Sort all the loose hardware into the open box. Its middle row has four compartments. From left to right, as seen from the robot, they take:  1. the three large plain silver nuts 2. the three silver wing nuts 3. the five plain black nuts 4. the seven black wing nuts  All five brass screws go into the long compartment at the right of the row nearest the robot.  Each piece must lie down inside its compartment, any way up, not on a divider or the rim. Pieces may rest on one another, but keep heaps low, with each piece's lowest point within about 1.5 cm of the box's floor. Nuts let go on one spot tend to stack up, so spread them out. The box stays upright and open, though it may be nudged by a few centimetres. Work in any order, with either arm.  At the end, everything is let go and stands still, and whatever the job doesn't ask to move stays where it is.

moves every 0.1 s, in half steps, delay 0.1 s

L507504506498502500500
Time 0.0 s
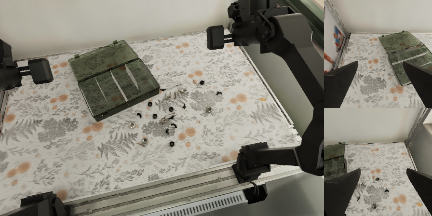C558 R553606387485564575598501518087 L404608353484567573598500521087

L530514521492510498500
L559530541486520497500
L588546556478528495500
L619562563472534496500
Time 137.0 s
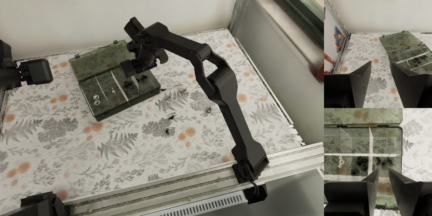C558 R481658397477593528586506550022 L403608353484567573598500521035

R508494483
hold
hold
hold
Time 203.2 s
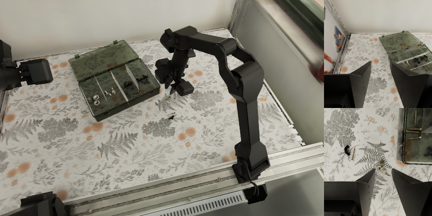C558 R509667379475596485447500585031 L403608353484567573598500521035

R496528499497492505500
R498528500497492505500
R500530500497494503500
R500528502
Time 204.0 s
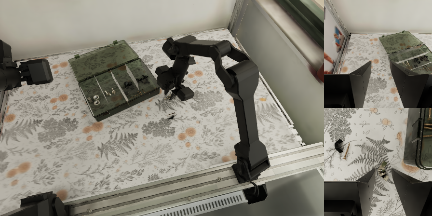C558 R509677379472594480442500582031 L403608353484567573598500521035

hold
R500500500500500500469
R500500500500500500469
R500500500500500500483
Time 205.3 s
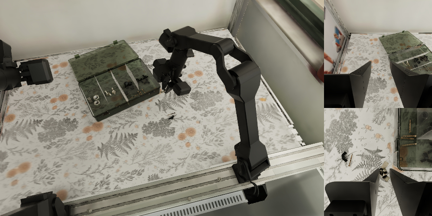C558 R504665379469593482450500587016 L403608353484567573598500521035

R453430502497530505490
R453430500497528505490
R471458500497516503490
R492486500
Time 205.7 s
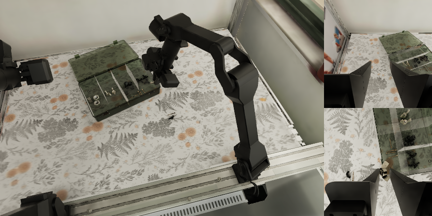C558 R495652379463592487468500595016 L403608353484567573598500521035

R500502500
hold
hold
hold
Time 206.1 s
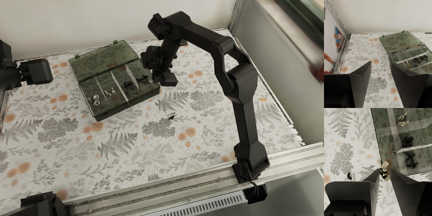C558 R495652379463592487469501595016 L403608353484567573598500521035

hold
R500498502
R495502503500506498490
R487502505500512498490
R480506508498516498490
R474506509498520498490
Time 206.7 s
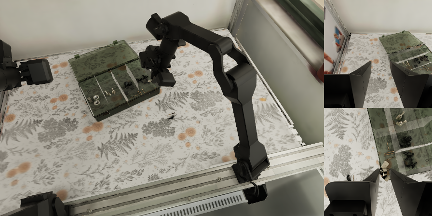C558 R493652380464593489473501596016 L403608353484567573598500521035

R469508510498524498490
R461508510500530498490
R456510513500534498490
R452512512498536498490
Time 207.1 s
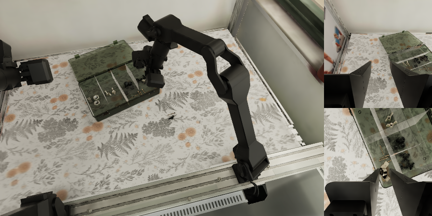C558 R486654382464593496491501600016 L403608353484567573598500521035

R450510512498538500490
R447510509498540502490
R443508508499542504490
R441508506499542506490
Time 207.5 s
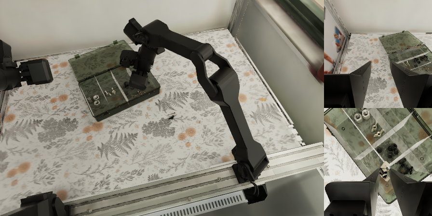C558 R476656384465594505518502598016 L403608353484567573598500521035

R440508505498542508490
R438508501498542510490
R441506499497542512490
R443504498497540514490
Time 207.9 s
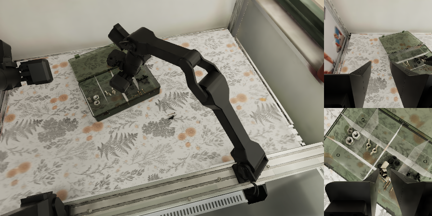C558 R463659385464592515546503589016 L403608353484567573598500521035

R444504496497538514490
R448504493495534513490
R454502494495532513490
R460502493495528513490
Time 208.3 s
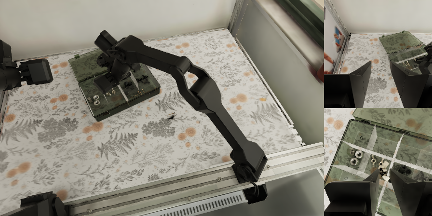C558 R452660384462589524567509574016 L403608353484567573598500521035

R464500494497524512490
R471500494498520510490
R480500496498514508490
R488500499499508504490
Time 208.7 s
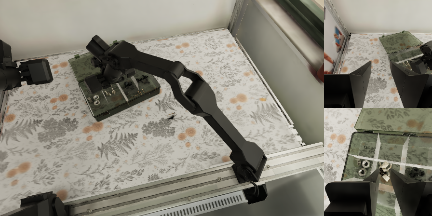C558 R446660382460587529577515562016 L403608353484567573598500521035

hold
hold
hold
hold
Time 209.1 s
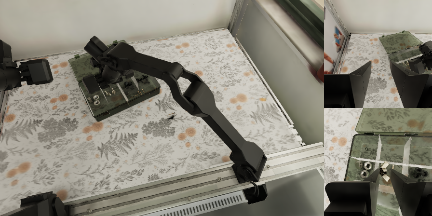C558 R445660382459587529578516560016 L403608353484567573598500521035

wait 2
R500510500
R500524498
R498528498
R498528500
R498526500
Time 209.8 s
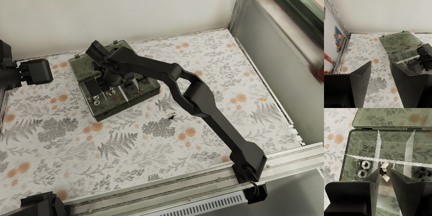C558 R445664382460587529578516560016 L403608353484567573598500521035

R500526502
R500518502
R500508502
R500502502500500502514
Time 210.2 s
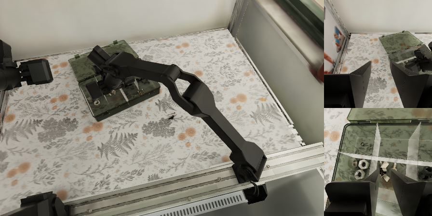C558 R445669382460587529578516560016 L403608353484567573598500521035

R500500500500500500510
R500500500500500500509
R502498502500500500495
R502500500500500500505
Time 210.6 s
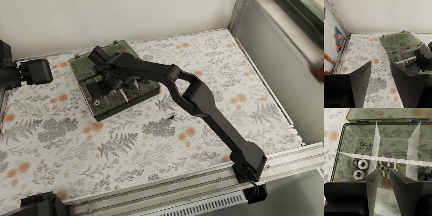C558 R445669382460587529578516560023 L403608353484567573598500521035

R500500500
hold
hold
R502486498
